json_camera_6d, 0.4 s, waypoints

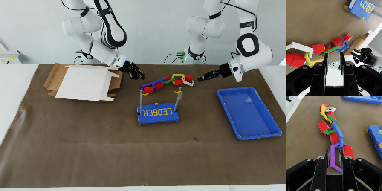R -4 -118 1042, 78 40 48, 5 73 -68, 24. L 331 -94 979, -81 30 49, -51 1 -86, 23. Camera 876, 2 -58 -82
{"right": {"position": [-0.004, -0.118, 1.042], "rotation": [0.622, -0.560, -0.548, 0.054, 0.728, -0.683], "gripper": 0.024}, "left": {"position": [0.331, -0.094, 0.979], "rotation": [0.267, 0.953, -0.145, -0.515, 0.014, -0.857], "gripper": 0.023}}

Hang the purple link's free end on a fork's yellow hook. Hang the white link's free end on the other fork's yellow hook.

{"right": {"position": [-0.005, -0.118, 1.042], "rotation": [0.622, -0.560, -0.548, 0.053, 0.728, -0.683], "gripper": 0.024}, "left": {"position": [0.338, -0.116, 1.021], "rotation": [0.481, 0.780, 0.400, -0.292, 0.573, -0.766], "gripper": 0.024}}
